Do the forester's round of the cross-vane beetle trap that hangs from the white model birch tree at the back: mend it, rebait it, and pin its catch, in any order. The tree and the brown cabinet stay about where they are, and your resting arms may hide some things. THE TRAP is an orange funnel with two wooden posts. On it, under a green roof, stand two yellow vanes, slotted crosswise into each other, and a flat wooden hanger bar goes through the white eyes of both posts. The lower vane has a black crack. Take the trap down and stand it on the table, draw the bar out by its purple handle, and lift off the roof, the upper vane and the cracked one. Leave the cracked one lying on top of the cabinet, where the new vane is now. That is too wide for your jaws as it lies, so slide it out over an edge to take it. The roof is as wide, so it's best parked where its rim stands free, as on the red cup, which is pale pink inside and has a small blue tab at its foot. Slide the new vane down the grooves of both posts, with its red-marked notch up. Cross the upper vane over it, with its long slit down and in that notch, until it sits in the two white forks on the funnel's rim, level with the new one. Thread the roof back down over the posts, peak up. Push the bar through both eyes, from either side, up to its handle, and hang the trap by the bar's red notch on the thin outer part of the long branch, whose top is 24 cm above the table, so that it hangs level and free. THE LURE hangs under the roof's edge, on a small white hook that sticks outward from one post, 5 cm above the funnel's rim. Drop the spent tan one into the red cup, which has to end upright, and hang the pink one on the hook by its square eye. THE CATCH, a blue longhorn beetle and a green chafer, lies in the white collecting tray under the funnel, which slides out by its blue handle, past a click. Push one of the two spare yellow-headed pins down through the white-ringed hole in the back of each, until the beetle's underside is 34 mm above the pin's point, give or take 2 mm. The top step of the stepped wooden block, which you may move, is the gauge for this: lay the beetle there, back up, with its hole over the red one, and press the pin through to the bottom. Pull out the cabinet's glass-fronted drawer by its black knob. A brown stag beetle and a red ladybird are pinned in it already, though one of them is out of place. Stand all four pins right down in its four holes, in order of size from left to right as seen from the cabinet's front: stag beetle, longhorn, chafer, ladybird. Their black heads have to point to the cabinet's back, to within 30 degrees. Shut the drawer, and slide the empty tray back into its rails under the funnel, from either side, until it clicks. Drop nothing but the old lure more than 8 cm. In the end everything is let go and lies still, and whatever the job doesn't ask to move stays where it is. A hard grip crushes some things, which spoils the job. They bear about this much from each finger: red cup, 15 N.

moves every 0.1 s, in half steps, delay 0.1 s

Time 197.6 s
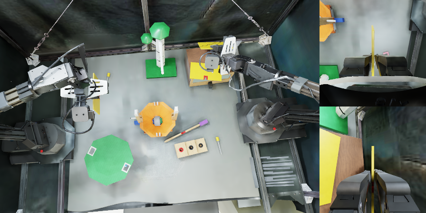C573 R549710380454556569500578437004 L435694318498600500600502507003

R506526495497500494496
R508532495497500494496
R508534495495500492496
R505534494495498492496
R509538493495500492496
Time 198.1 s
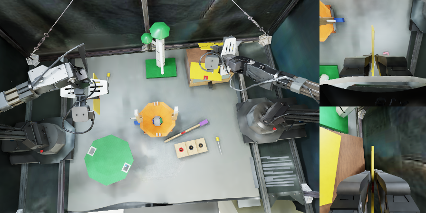C573 R550711380455556569500578437004 L435694318498600500600502507003

R507536493495498492496
R507538491495498492496
R509538493495500492496
R509538493495500492496
R507536493497498492496
